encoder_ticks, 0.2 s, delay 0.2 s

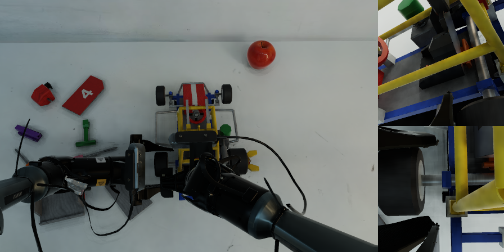R joints 48 113 -84 -22 49 57, 342 2 82, 39 3 -92, 4 -100 -2, 97. L joints -5 117 -57 87 -58 -6, 377 68 66, 24 -87 -43, -87 1 -50, 69. Camera 97 23 684, 53 0 -85, -1 -100 0
2599,3332,1093,1802,2609,2696,97,1991,3383,1396,3041,1386,1982,69

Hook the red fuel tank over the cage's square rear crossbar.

2602,3331,1100,1799,2614,2699,97,1997,3381,1396,3036,1397,1980,70
